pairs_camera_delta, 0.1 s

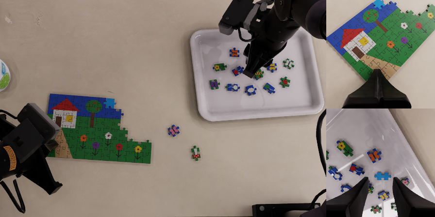R 188 -110 891, -9 28 96, 52 -81 28, 38. L -207 71 817, 33 -7 94, 65 73 -18, 0. Camera 836, 9 -27 -96

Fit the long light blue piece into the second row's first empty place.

R: position x=+1 y=+1 z=+11 rotation rx=+0.0 ry=-0.1 rz=-0.1 grip=+1 | L: position x=-6 y=+5 z=+3 rotation rx=-1.2 ry=-1.6 rz=+0.3
